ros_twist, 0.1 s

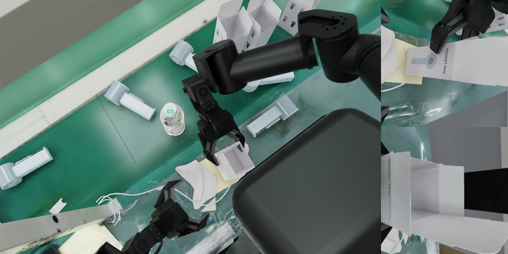R 184 -43 117, -83 9 -55, 11 99 0, 70. L 149 94 125, 7 -82 -57, -100 -9 0, 98. Camera 173 91 950, 16 -11 -98, -58 -82 0

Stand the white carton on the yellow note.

right_twist: {linear: {x: 0.013, y: -0.009, z: -0.002}, angular: {x: -0.02, y: -0.03, z: 0.03}}
right_gripper: {position: 0.030}
left_twist: {linear: {x: 0.000, y: 0.000, z: 0.000}, angular: {x: 0.00, y: 0.00, z: 0.00}}
left_gripper: {position: 0.098}
